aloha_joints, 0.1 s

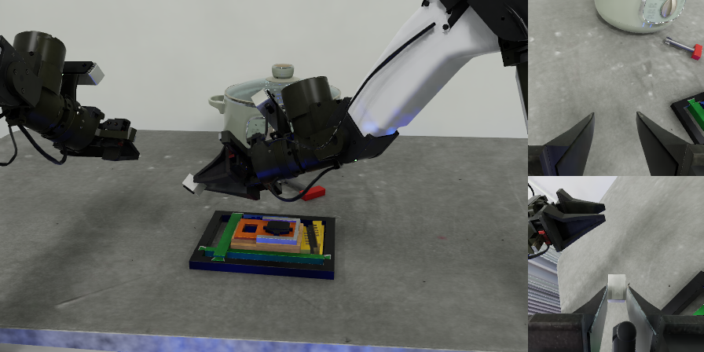R joints 40 114 62 24 -38 29, 321 105 94, 13 92 -37, 61 -37 -70, 17. L joints 0 78 39 1 21 11, 376 241 111, 72 -35 -60, -38 -92 8, 39. Camera -338 -46 368, 93 9 -37, 10 -99 0
[0.003, 1.361, 0.680, 0.013, 0.358, 0.200, 0.45, 0.703, 1.982, 1.079, 0.419, -0.665, 0.513, 0.20]

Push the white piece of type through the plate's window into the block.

[-0.041, 1.411, 0.598, 0.315, 0.437, 0.207, 0.44, 0.649, 1.970, 1.009, 0.654, -0.789, 0.739, 0.05]
